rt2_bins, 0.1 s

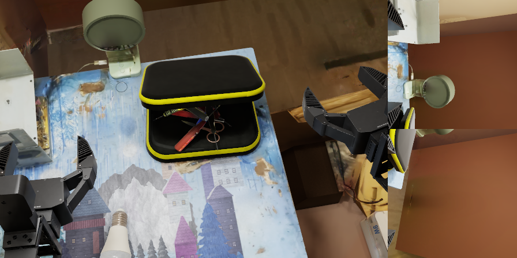R 470 -235 209, 95 13 -30, 13 -99 0, 94. L 477 222 216, 95 -15 -27, -15 -99 0, 94. Camera 161 74 863, 39 -10 -92, -25 -97 0

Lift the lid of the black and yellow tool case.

0 124 135 122 127 133 124 109 128 128 128 128 128 128 0
